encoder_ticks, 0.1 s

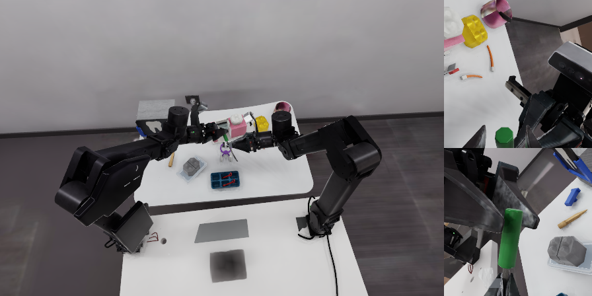R joints 20 100 34 42 -67 23, 275 -44 195, 4 99 -15, 68 -14 -72, 4. L joints -33 93 51 10 31 -43, 312 -19 220, 28 -84 -46, -29 -53 79, 28. Camera -115 12 931, 46 -3 -89, -10 -100 -2
2273,3183,2430,2531,1288,2310,4,1667,3108,2630,2164,2404,1563,28

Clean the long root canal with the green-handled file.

2273,3183,2430,2531,1288,2310,0,1665,3113,2633,2163,2405,1555,25
